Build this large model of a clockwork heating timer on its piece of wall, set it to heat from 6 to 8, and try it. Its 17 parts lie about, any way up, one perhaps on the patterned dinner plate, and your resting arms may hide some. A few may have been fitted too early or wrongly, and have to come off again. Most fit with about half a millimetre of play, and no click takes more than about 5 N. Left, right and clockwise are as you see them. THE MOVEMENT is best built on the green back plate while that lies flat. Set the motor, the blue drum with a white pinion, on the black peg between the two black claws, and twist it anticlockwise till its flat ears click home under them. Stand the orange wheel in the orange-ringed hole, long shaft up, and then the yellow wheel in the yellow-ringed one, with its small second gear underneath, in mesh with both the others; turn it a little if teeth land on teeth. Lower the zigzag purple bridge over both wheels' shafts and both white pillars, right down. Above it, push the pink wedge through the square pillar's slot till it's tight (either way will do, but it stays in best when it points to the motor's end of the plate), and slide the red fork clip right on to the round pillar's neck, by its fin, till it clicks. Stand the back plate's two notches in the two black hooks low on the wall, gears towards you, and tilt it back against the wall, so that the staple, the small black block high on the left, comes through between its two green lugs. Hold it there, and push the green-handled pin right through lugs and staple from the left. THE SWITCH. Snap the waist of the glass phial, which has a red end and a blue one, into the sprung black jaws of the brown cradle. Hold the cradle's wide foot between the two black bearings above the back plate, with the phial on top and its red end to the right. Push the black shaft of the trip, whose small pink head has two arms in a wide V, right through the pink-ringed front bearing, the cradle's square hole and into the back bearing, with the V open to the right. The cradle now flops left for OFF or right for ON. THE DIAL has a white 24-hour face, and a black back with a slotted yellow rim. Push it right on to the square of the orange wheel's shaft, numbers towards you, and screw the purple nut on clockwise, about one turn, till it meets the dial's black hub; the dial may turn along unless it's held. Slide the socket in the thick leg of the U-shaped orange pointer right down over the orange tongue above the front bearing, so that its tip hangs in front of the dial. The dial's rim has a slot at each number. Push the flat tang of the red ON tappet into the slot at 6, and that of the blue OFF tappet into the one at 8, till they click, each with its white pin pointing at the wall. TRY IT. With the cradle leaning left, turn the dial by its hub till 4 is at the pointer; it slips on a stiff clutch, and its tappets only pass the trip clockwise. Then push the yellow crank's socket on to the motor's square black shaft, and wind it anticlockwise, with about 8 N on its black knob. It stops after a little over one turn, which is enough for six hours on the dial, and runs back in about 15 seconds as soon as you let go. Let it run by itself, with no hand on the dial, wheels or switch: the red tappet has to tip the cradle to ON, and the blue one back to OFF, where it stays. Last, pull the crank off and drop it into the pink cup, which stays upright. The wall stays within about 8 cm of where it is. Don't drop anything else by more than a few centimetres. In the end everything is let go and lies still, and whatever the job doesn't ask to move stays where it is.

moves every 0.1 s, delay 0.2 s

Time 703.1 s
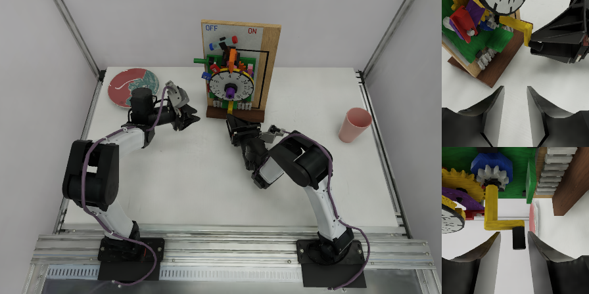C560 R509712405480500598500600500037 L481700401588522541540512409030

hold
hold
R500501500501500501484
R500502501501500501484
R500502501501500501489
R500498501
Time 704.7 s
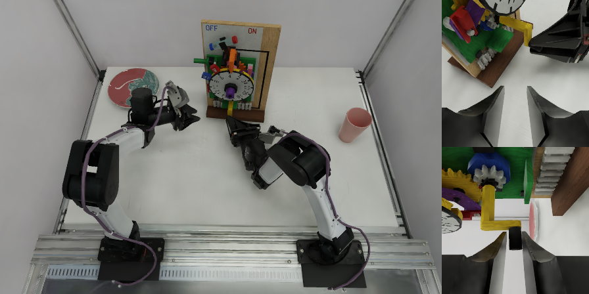C560 R509713405480499598500600501022 L481700401588522541540512409030

R500501500499499499486
R499501499499499499486
R500501500499499499486
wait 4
R504500500500500500490
R508499501500501500490
R514496502500502500490
R520492502501503501490
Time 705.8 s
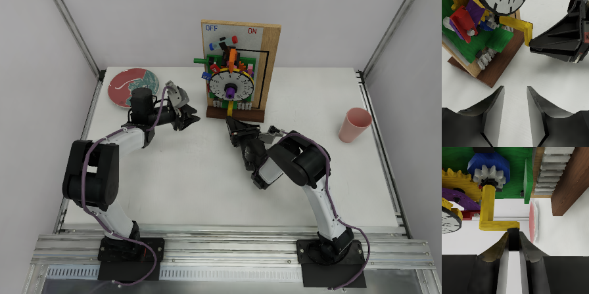C560 R509713405480499598500600501014 L481700401588522541540512409030

R523487501502504502490
R523482501503504503490
R521478501504504503490
R521474500505504504490
R520470500506503505490
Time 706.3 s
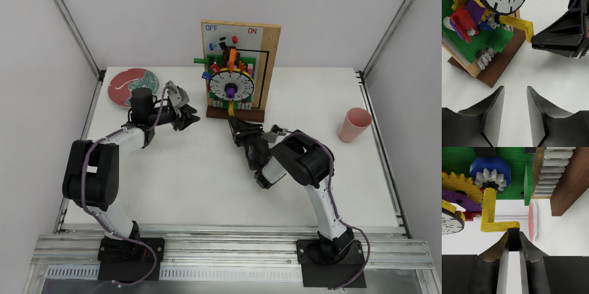C560 R512712405478500598500600500014 L481700401588522541540512409030

R518466500507503505490
R516462500507502506490
R513459499508502506490
R511456499508502507490
R508453499509501507490
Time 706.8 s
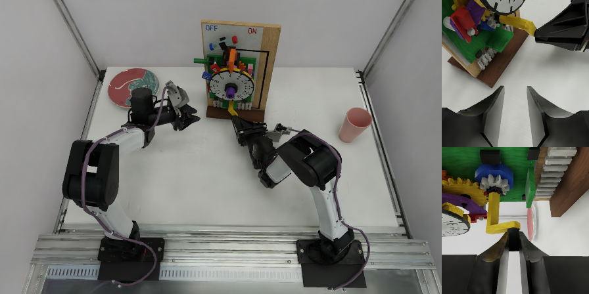C560 R514710404478503598502600498014 L481700401588522541540512409030

R505451499510501508490
R502448499511500508490
R500447499511500509490
R497445499512500509490
R494444499512500509490
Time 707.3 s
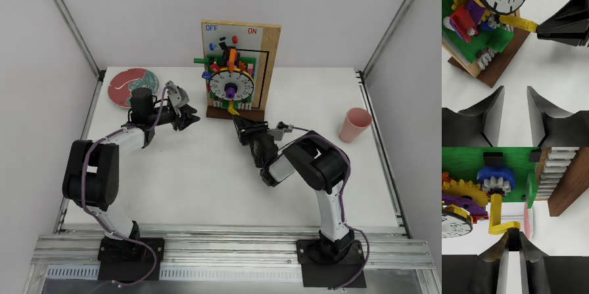C560 R515709404478507597505600494014 L481700401588522541540512409030

R491443500512499510490
R488443501512499510490
R484443501512499511490
R481444501513499511490
R479444502513498511490
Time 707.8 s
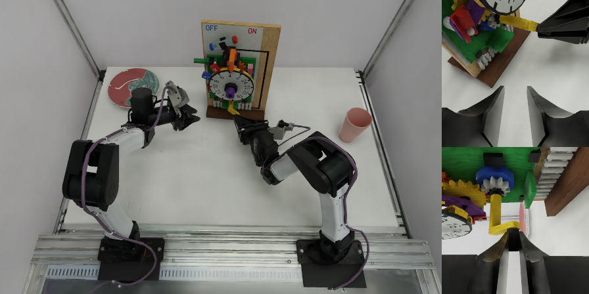C560 R515709404479511597508599491014 L481700401588522541540512409030

R479443502513498512490
R478443502514498513490
R478443502514498513490
R477443502514498514490
R478442502514498515490
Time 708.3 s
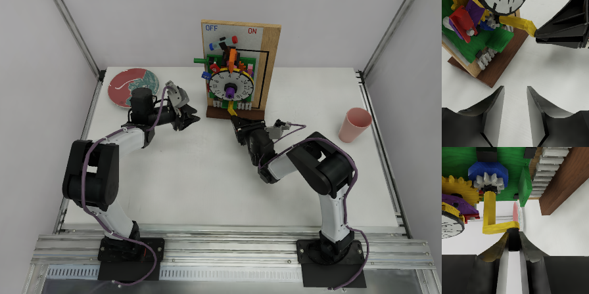C560 R513710404480515597513598487014 L481700401588522541540512409030

R480441501515498516490
R482441501515498517490
R483440501516498517490
R483440501516497517490
R483440501516497517490
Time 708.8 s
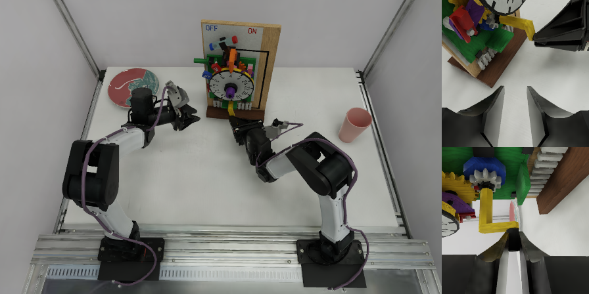C560 R512711404480517597515598486015 L481700401588522541540512409030

R485440501516498517490
R487441501516498517490
R489441501516498518490
R492442501517498518490
R493442501517498518490
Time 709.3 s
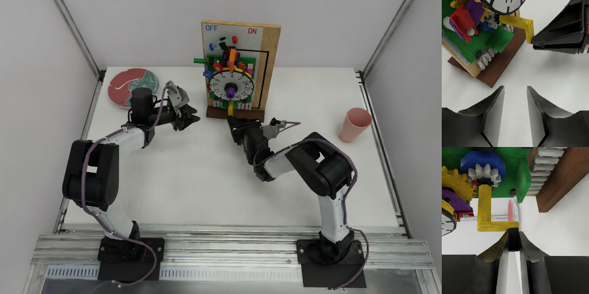C560 R510711404480518596516597485015 L481700401588522541540512409030

R493443501517498517490
R493443501517498517490
R498458503517500514490
R504472506517503512490
R507480507516504510490
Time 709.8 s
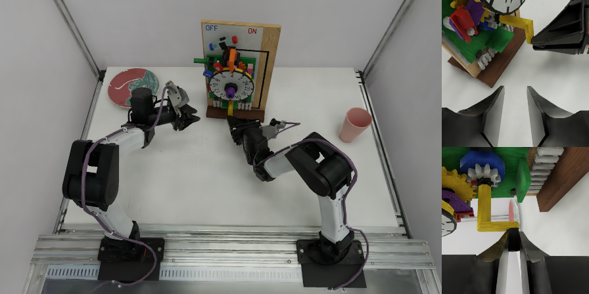C560 R510711404480519596515598484015 L481700401588522541540512409030

R512493509516506508490
R517506511514508505490
R521513512512509503490
R532508514509512495490
R542503517506515487490
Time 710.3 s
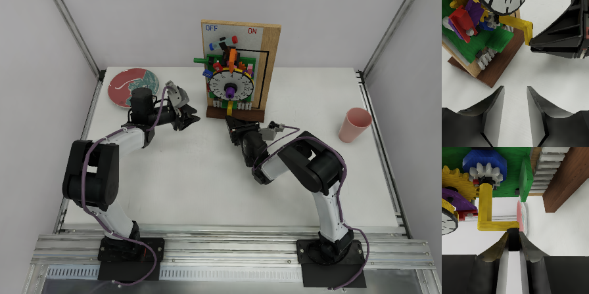C560 R508712405480508598507600493014 L481700401588522541540512409030

R544497517504515480490
R544491516504514477490
R543485515504514476490
R544479515505514476490
R543473515507513479490
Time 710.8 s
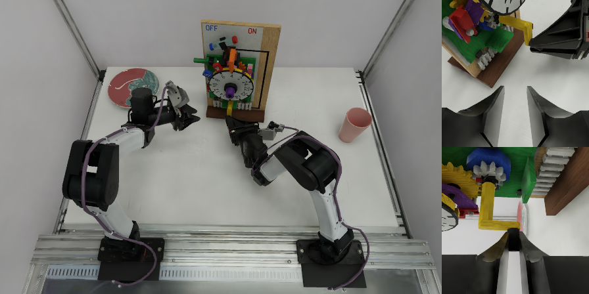C560 R509711405481509598517598495014 L481700401588522541540512409030

R542467516508513482490
R541460516511512488490
R539453516514512494490
R537447515516511500490
R535440515518510503490
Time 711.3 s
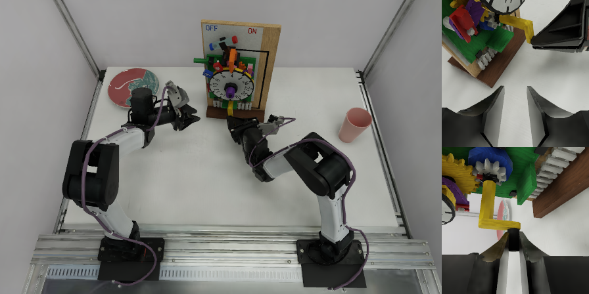C560 R510711404481516597535593492014 L481700401588522541540512409030

R532435514519509506490
R532435514519509506490
R532435514520510507490
R531436515520510508490
R530436515521510509490
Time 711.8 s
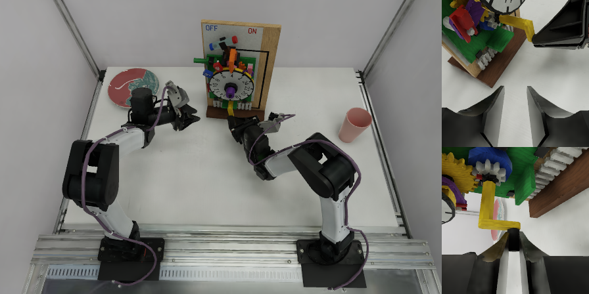C560 R511711404481518596539592491014 L481700401588522541540512409030

R530436515521510509490
R530436514521510509490
R528430513522509511490
R526431513522509513490
R522432513522509515490
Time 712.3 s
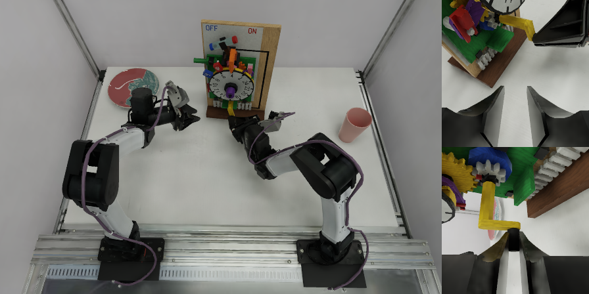C560 R512710404481520596543590490014 L481700401588522541540512409030

R518434513523508516490
R515437512523508516490
R513439511522507516490
R512441511522507516490
R511446510521506515490
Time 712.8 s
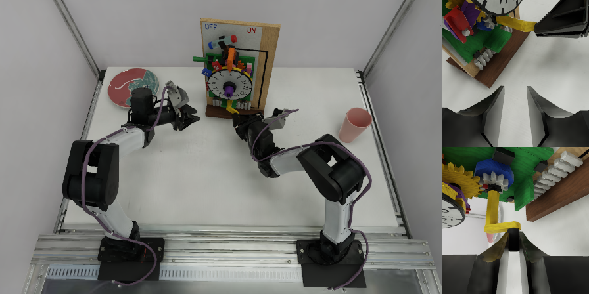C560 R515707405483519597544589490014 L481700401588522541540512409030

R509453510520505514490
R509463509517505512490
R510473509514505509490
R512478508512506507490
R514481508512507506490
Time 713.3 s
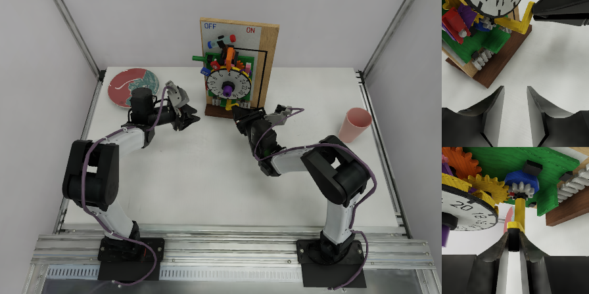C560 R514697406481509598536593499015 L481700401588522541540512409030

R515482508511507506490
R515483508511507506490
R514483507511507506490
R515484507511507506490
R515484507511508506490
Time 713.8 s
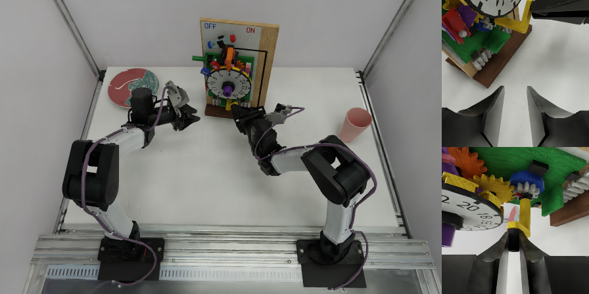C560 R514697406481508598535594500015 L481700401588522541540512409030

R503479506509506506490
R492474504507505506490
R488473502506504504490
R487475500505502503490
R488480499504501501490
R487483497503500501490
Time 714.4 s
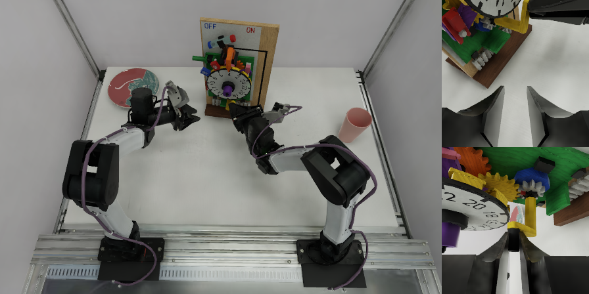C560 R511695406481509598535594498015 L481700401588522541540512409030

R486485497503500501490
R486486497503500501490
R485488497504499501490
R483490497503499501490
R481493496503498501490
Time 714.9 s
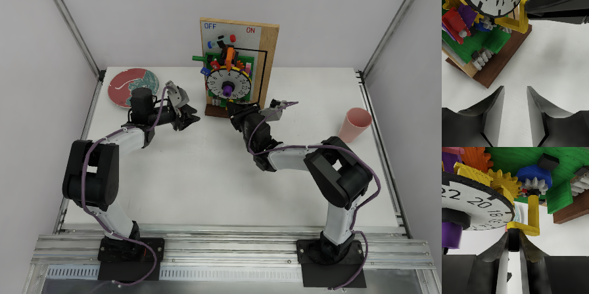C560 R510694406482513598538592495015 L481700401588522541540512409030

R479496496502498500490
R478499495502497500490
R477502495502497499490
R475506495501496499490
R474510495500496498490
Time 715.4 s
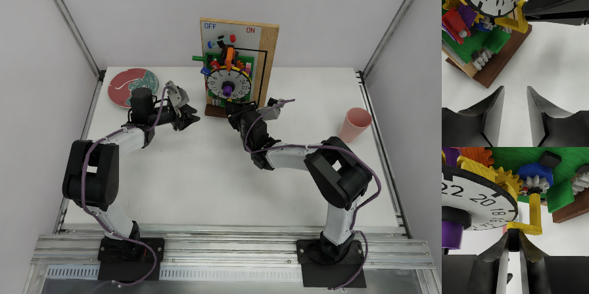C560 R508694407483515597540591493014 L481700401588522541540512409030

R472515495500496498490
R471519495499495498490
R470524495499495497490
R469528495498495497490
R469532495498495496490
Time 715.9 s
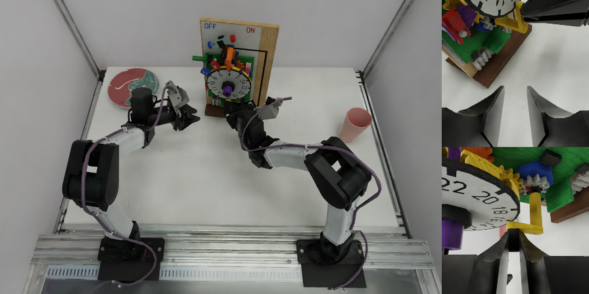C560 R507694407485517597542590490014 L481700401588522541540512409030

R470535495497495496490
R471537495497494496490
R472540495496494495490
R473543495496494495490
R474545495495494494490
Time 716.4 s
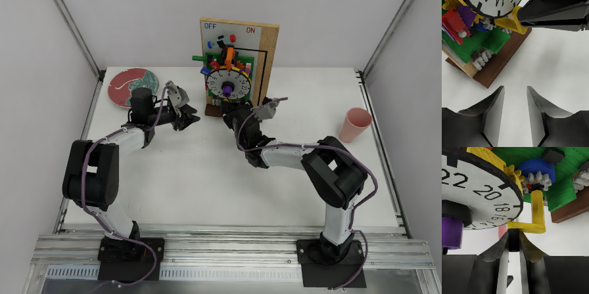C560 R506694407487517598543590490014 L481700401588522541540512409030

R475546495495494494490
R476546495495494494490
R477545495495494494490
R478545494495494494490
R478545494495494494490
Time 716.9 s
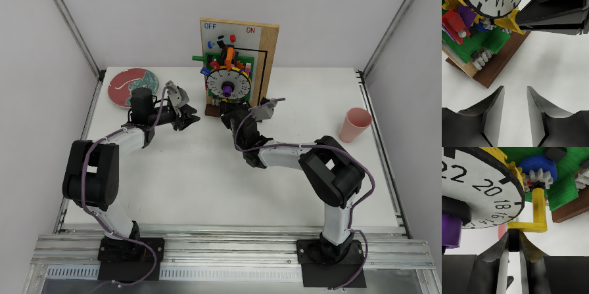C560 R504694407488517598543590490014 L481700401588522541540512409030

R478545494495494494490
R478545494495494494490
R478545494495494494490
R478545494495493494490
R481552492492493491490
R483560489489493488490
R483574486486492485490
R482574486486492485490
R483573486486492485490
R483573486486493485490
R483573486486493485490
R483573486487493485490
R483573486487492485490
R483573486487492485490
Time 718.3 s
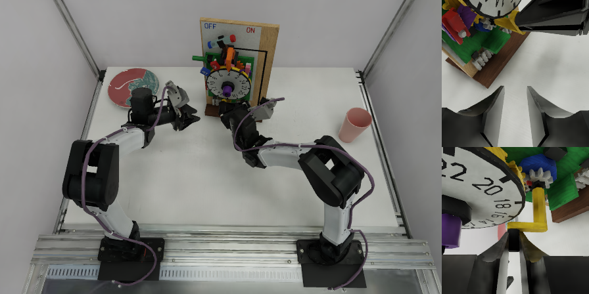C560 R504695407488518598543589489014 L481700401588522541540512409030

R483573486487492485490
R483573486487492485490
R483573486487492485490
R483573486487492485490
R483573486487492486490
R484573486487493486490
R500500500500500500490
hold
R499502499
R494504498
R492505498
R491505498
R491505498
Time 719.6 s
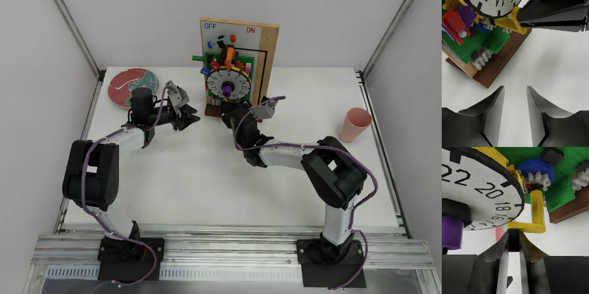C560 R505694407489519598545589488014 L481700401588522541540512409030

R489510498502497502490
R488514498504496503490
R487517498504496503490
R487517498504496503490
R486517498504496503490
R486517498504496503490
R486517498504496503490
R485517499504496503490
R485517499504496503490
R485517499504496503490
R485517499504496503490
R484517499504496503490
R484517499504496503490
R484518499504496503490
R484517499504496503490
R483518499504496503490
R483518499504496503490
R482518499504496503490
R482518500504496503490
R482519500504496503490
R481519500504496503490
R481519500504496503490
R481519500504496503490
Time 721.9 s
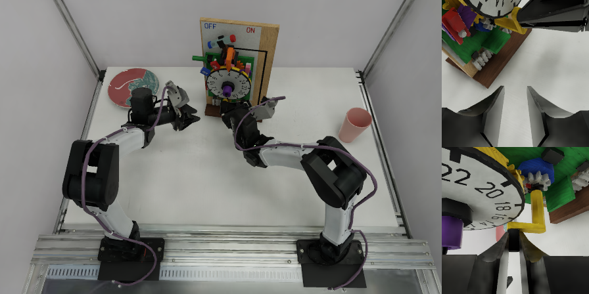C560 R505694407489518598545589488014 L481700401588522541540512409030

R481520501504497503490
R480520501503497503490
R480521501503497503490
R480521502503497503490
R480521502503497502490
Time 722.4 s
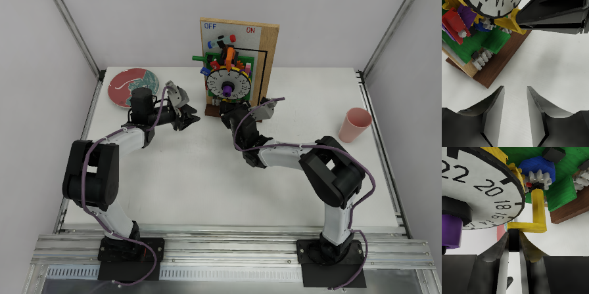C560 R505694407489518598544589489014 L481700401588522541540512409030

R481521502503497502490
R481520502502496502490
R481521502502496502490
R481521502502496502490
R481520501502496502490
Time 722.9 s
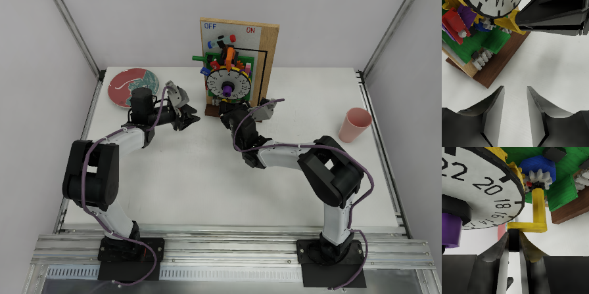C560 R504695407489517598543589489014 L481700401588522541540512409030

R481520501502496502490
R481520501502496502490
R480527499500495500490
R480533497498494498490
R480538495496493496490
R480542494495492495490
R480545493494492494490
R481545493494492494490
R481548493493492493490
R481551492492491493490
R481554491491491492490
R481557489490490491490
R480558489490490491490
R481558489490490491490
R481558489490490491490
R481557489490490491490
R481557489490490491490
R481558489490490491490
R481557489490490491490
R481557489490490491490
R481557489490490491490
R481557489490490491490
R481557489490490491490
R481558489490490491490
R481557489490490491490
R481557489490490491490
R481557489490490491490
R481557489490490491490
R481558489490490491490
R481558489490490491490
R481557489490490491490
R481557489490490491490
R481557489490490491490
R483572485487489487490
R483572485487489487490
R483572485487489487490
R483571485487489487490
R483571485487489487490
R483571485487490487490
R483571485487490487490
R483571485487490487490
R483571485487489487490
R483571485487489487490
R483571485487490487490
R483571485487490487490
R483571485487490487490
R483571485487490487490
R500500500500500500490
hold
R498502499
R493504498
R492505498
R491505498
R491505498
R483530492497493497490
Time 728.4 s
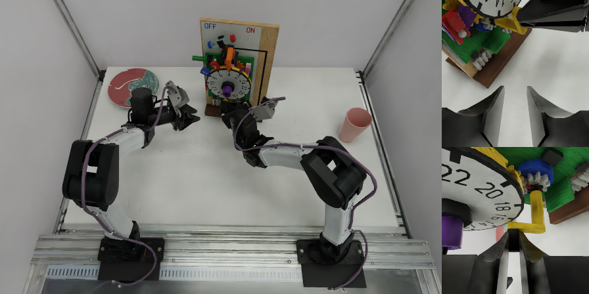C560 R505694407490518598545589488014 L481700401588522541540512409030

R475556485492488493490
R477581479486486487490
R481606475480486482490
R485627469475486476490
R488647462469486471490
R494661457465486466490
R501674452461487461490
R508682451460488458490
R515689449458490456490
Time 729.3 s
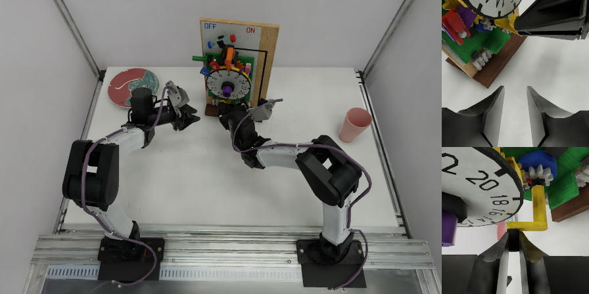C560 R503696408488517598544589490014 L481700401588522541540512409030

R522691448457492455490
R530694448457494453490
R538695448457496452490
R544695448457497451490
R550692450457499451490
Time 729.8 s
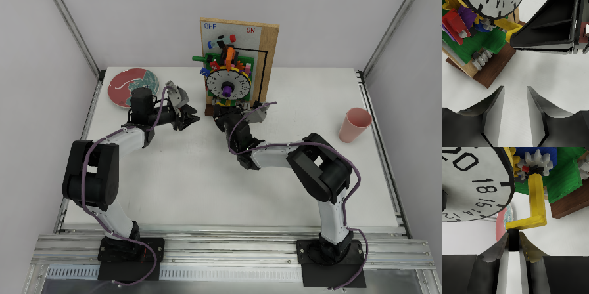C560 R499700408486517598543590491014 L481700401588522541540512409030

R553689451458500452490
R555682454461502454490
R558675457463504456490
R560666461465505458490
R561658466467507461490
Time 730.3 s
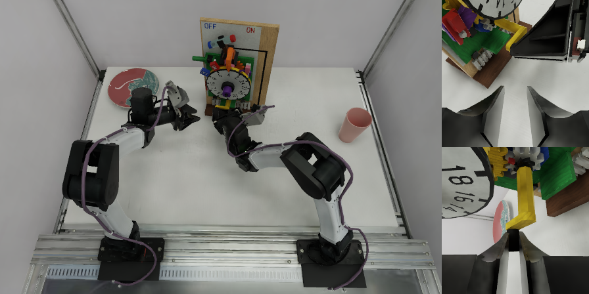C560 R498705408486516598543590491014 L481700401588522541540512409030

R562648470470508464490
R562638475473509467490
R561629479475510469490
R561622483476510471490
R562617486476511471490
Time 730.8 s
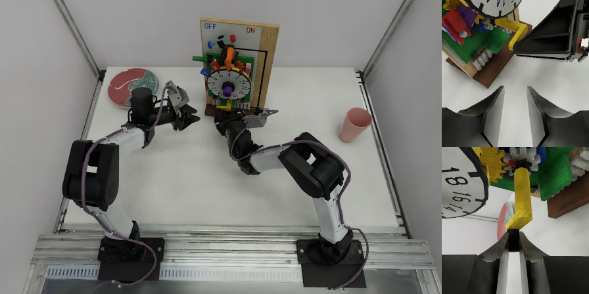C560 R500704408485511598539592495014 L481700401588522541540512409030

R563611488477512472490
R563605489478512473490
R563599491479512474490
R562596491479511473490
R559594492479511473490
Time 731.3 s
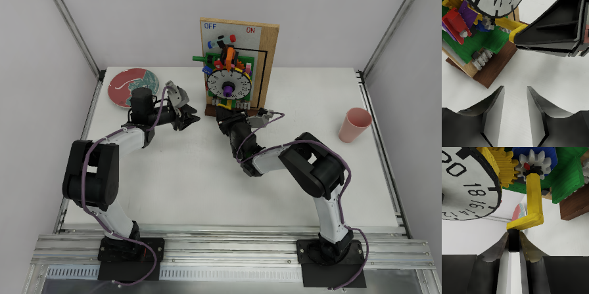C560 R501699407483504598530595502014 L481700401588522541540512409030

R554600493477511472490
R548604494476510471490
R543607495476509471490
R540608495476509471490
R539608495476509471490
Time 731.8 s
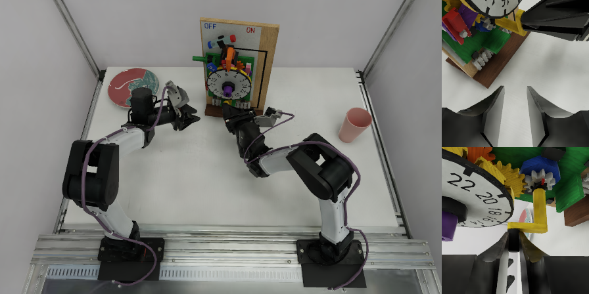C560 R506696407485501599528596503014 L481700401588522541540512409030

R539608496476509471490
R539608495476509471490
R539608495476509471490
R508608481468497465490
R478607466460485458490
R475617462458483457490
R475630457459482458490
